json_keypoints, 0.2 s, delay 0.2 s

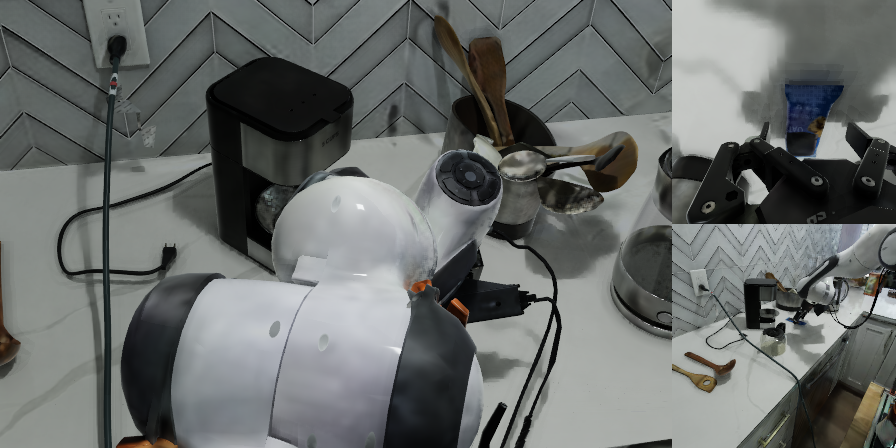R 633 -253 16, 39 1 -92, -7 100 -2, 88. Camera -152 -35 879, 73 -10 -68, -12 -99 1
{"arm": {"points": [586.1, -254.1, 126.2, 636.7, -306.3, 16.6, 629.5, -199.0, 14.9]}}

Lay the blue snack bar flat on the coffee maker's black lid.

{"arm": {"points": [596.5, -256.1, 121.5, 646.2, -280.3, 11.5, 642.7, -225.7, 11.5]}}
